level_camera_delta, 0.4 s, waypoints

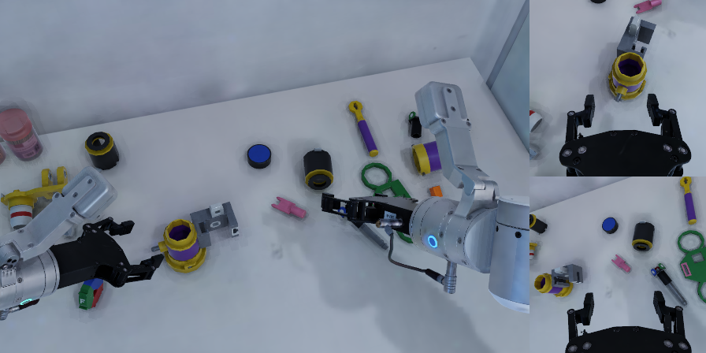R 114 583 338, -40 70 59, 91 35 20, 70. L -169 652 311, 57 64 52, 68 -1 -73, 60. Camera 744, 0 84 54, 100 0 0

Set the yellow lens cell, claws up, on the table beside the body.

R490504493491500519500 L443495501487506517501
